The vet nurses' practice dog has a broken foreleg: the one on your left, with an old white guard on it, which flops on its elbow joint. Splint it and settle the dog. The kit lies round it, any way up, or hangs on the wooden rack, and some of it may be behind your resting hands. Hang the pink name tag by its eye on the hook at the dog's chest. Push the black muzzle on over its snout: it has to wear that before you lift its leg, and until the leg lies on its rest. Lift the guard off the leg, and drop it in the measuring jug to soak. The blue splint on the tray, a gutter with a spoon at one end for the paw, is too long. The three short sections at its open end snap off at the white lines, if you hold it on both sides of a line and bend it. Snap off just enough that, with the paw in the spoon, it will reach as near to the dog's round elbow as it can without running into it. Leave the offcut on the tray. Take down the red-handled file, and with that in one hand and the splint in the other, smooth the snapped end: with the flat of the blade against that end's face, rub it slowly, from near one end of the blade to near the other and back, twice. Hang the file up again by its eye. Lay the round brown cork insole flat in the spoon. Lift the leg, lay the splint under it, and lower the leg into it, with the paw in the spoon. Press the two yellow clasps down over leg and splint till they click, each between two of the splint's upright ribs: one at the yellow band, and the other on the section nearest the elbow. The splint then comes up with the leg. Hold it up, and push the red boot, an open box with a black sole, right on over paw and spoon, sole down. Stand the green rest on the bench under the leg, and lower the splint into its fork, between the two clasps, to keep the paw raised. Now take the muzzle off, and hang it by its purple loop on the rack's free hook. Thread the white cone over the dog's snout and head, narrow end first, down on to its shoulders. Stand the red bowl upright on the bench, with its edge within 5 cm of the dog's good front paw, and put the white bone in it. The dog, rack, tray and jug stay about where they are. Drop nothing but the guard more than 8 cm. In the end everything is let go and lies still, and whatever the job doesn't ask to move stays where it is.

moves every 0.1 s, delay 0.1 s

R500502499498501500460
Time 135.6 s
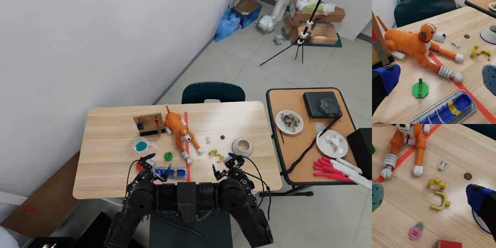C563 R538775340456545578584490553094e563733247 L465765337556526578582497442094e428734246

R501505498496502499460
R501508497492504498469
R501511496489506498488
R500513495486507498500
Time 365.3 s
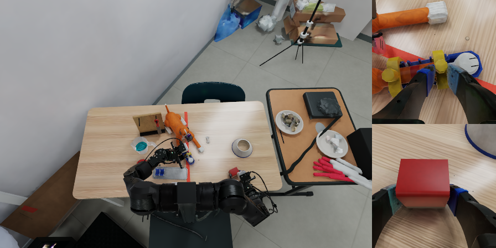C563 R561816332465549580592501540046e567742267 L495810357567570525537498407013e434745306

R498483500 L499491504491500494490
R487482501499498499490 L500490504490501493490
R478485501498497498490 L503487505490500491490
R467490502498497499490 L503489505493500493490
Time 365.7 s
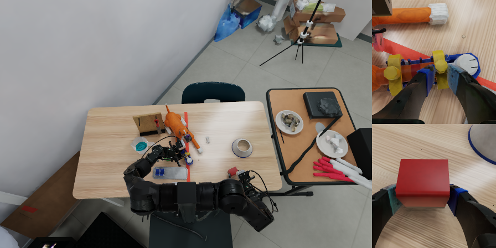C563 R556811331464552578591500541046e568739262 L493808357572568515536482408013e435744308

R464496502497497499490 L504492505497500495490
R465499501498497499490 L504493504498500496490
R464501501498497499490 L505493504499499497490e499495506
R462504499496497499490 L505493504
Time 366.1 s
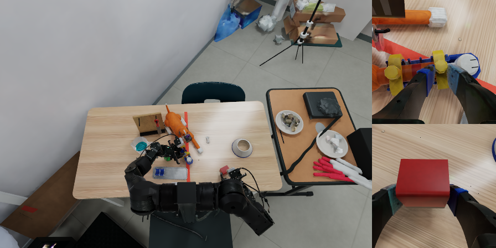C563 R544811332464556575590499544046e567739260 L493807358574567512536477410013e436743310

R460503501497496499490 L506494502
R475499503 L505494502501501497490
R476499504499498500490 L506493502501501497490
R470502503497498498490 L506494502501500497490
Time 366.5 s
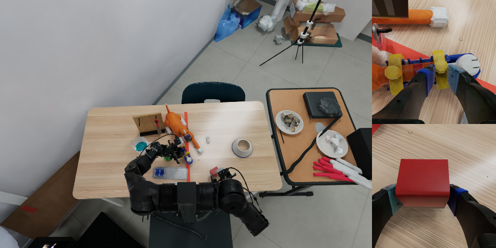C563 R533813331462561570588500548046e563742259 L493807358573567512536477410013e435742311

R463500504498497499490 L505495501
R473498504 L503497501
R481500503500499499490 L503497501
R483501503499499499490 L503497501
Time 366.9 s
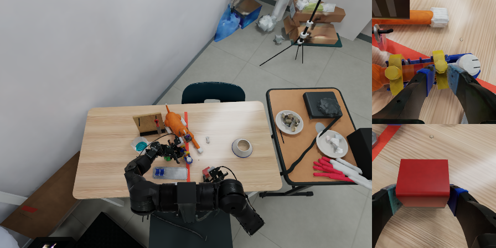C563 R522814331461563567586499550046e560744260 L493807358574567512536477410013e435742311

R481499503499498500490 L503498501
R485498504 L503498500
R488499503500499500490 L502498500
R490499502
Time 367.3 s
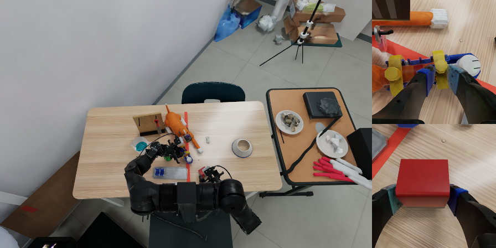C563 R516814331460565565585500552046e558746260 L493806358574566512536477409013e435742311

R493499503
R492499503500500499490
R492499503
R491498503500499500490
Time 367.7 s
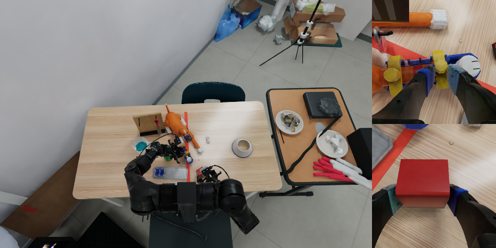C563 R513815331460566564585500553046e556747261 L493806358574566512536477409013e435742311

R494498503
R497498503
R499498502
R499498502
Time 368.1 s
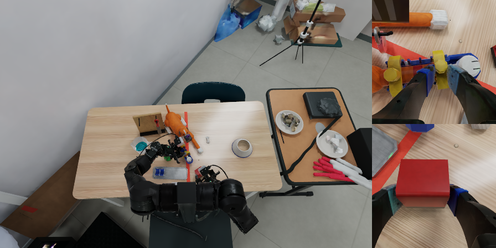C563 R512814332460566563585500553046e556747261 L493806358574566512536477409013e435742311

R499498502
R500499502
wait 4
R498499502
R495497504 L499499500501500499490
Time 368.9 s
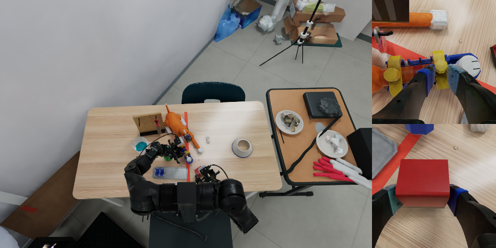C563 R512814332460566564585500553046e555748262 L493806358574566512536477410013e435742311

R489494508501502501490 L499498500502501498490
R486491512502502502490 L500498500502501498490
R489493509
R492495509502501501490
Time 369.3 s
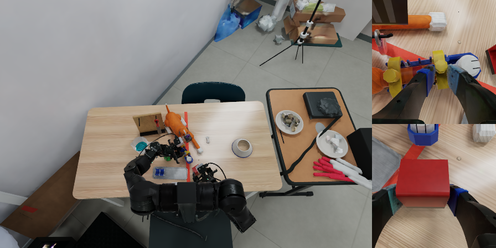C563 R507812335459564565585501552046e553749263 L493805358575564513534478409013e435742311

R492497508 L498500500501499499490
R491497508
R494498506500501500490
R496499506
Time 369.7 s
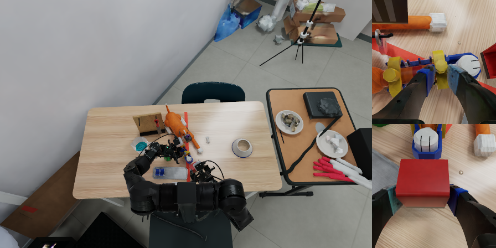C563 R504810338459563566586501551046e551750264 L493805358576564514535478409013e435742311

R496500506
R496500507
R498501504
R498501503
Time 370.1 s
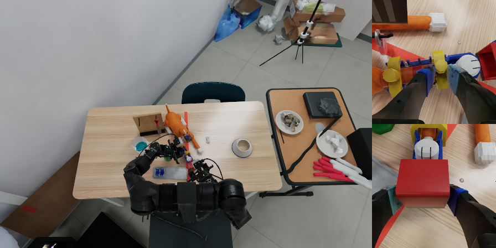C563 R502810341459562567586501551046e550751266 L493805358576564513534478409013e435742310

R499503502
R499502501
hold
hold
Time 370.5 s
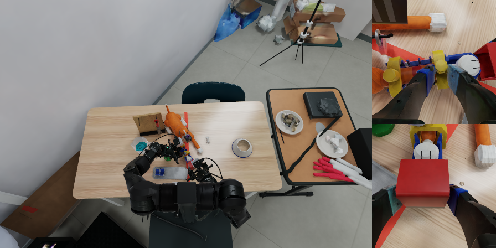C563 R502810341459563567586501551046e549752266 L493805358576564514535478409013e434742310

hold
R500502500
R500502500
R500503502
R500503503499501499490
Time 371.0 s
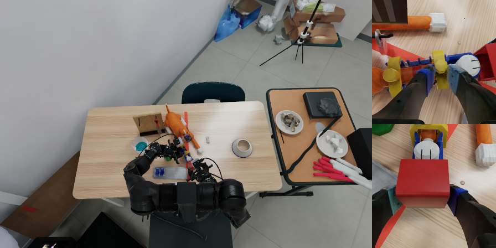C563 R502811341460563566586501551046e549752267 L493805358576563514535478409013e434742310

R499503504
R498503505
R497503506
R496502506
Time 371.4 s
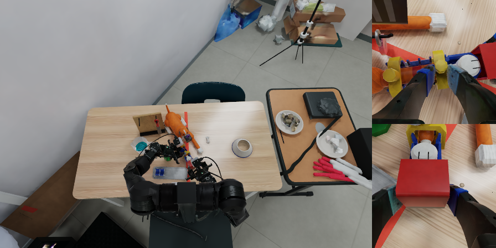C563 R502812343461564566586501550046e548753268 L493805358576563514535478409013e434742310

R495501507
R496502507
R496502507
R496502507
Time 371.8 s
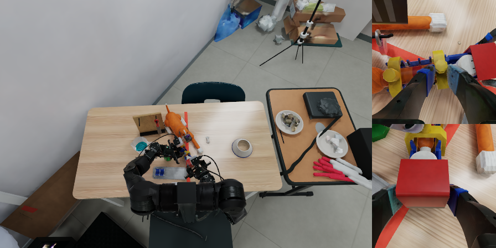C563 R500812346461564566587501550046e546754271 L493805358576563514535478409013e434742310

R498502504
R498502504
R497502505
R497501506
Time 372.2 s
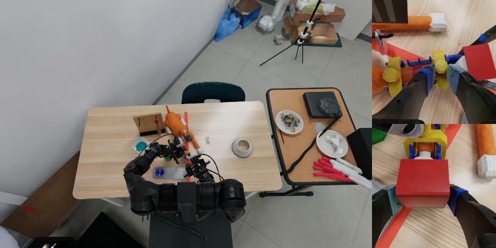C563 R499813348461564566587501550046e545754272 L493805358576563514535478409013e434742310

R497501505
R498501504
R498501504
R498501503
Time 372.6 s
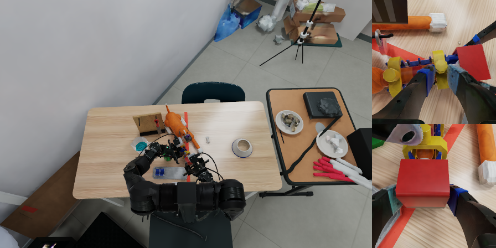C563 R498813350461564566587501550046e544755274 L493805358576563514535478409013e434742310

R499501502
hold
R499499502
hold
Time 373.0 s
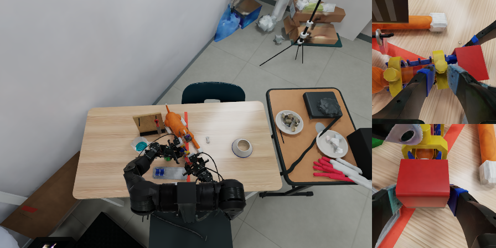C563 R498814350461565566587501550046e543755274 L493806358576564514535478409013e434742310

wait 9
L500499500501501500514
L501499500501501500512
L500500500500500500509
L498503500
L498503500
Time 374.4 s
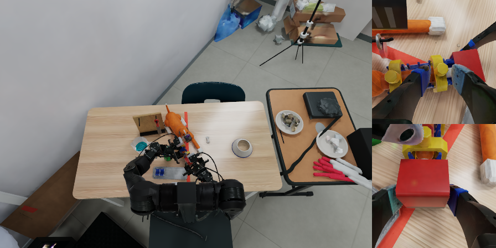C563 R498814350462565565587501550046e543755275 L494804358577562514534478409024e434742310

L499502500
hold
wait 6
L497498499
L494496498
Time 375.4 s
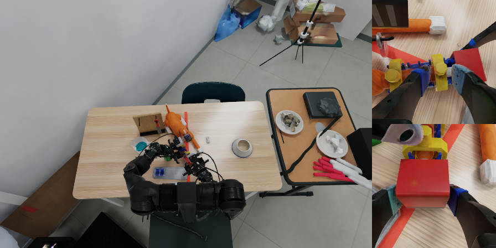C563 R498814350461565565586501550046e543755275 L493805358576563514534478409024e433742310

L487495496501498501500
L483494496501496501500
L476496491501492503516
L473497489502489504516
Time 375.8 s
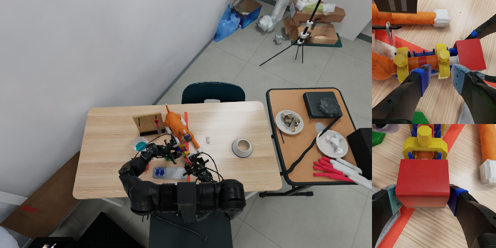C563 R498814350461565565586501550046e543755275 L486803358573565520541481411029e427740306

L472500485503486504510
L474501485503485504500
L474502484503484504500
L473502486504484504500
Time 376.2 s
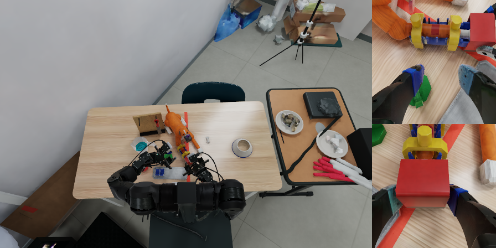C563 R498814350461565565586501550046e543755275 L473804353561569538561489421039e418738296

L485501490502491502500
L487500491501492502500
L485499493502490502500
L482502490502490503500
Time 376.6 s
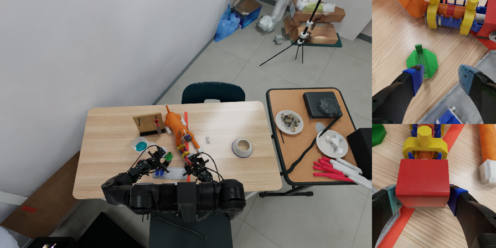C563 R498814350461565565586501550046e543755274 L466805349551571549572495431039e414736290

L491501493501494501500
L494499496501495501500
L492499497502495501500
L491500496501495501500
